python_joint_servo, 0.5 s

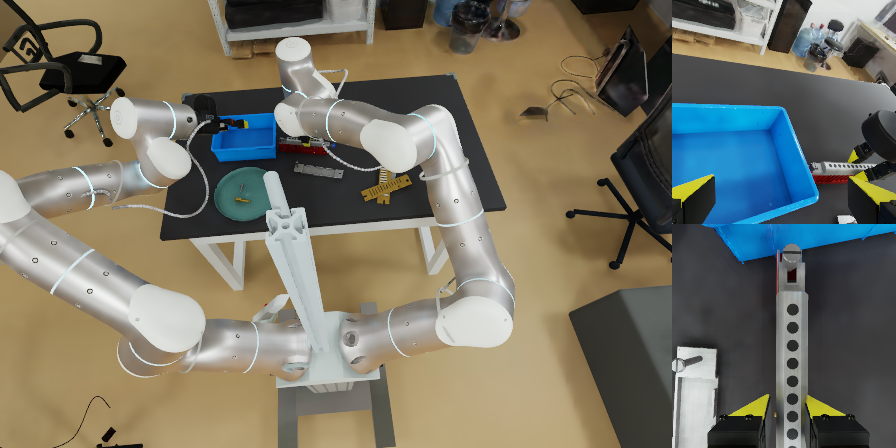R joints 45 -76 -26 69 -14 26 -36, 721 11 63, 0 -1 -100, 98 -21 0, 20. L joints 13 -28 -2 113 17 84 20, 696 251 184, 54 -51 -67, -35 -86 38, 85. Camera -173 -29 1036, 48 -3 -88, -9 -100 -2
right.servo_j([0.781, -1.332, -0.449, 1.198, -0.243, 0.451, -0.635])
right.gripper.move(0.020)
left.servo_j([0.218, -0.485, -0.033, 1.964, 0.297, 1.459, 0.355])
left.gripper.move(0.085)

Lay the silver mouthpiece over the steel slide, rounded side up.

right.servo_j([0.781, -1.348, -0.441, 1.169, -0.237, 0.421, -0.621])
right.gripper.move(0.000)
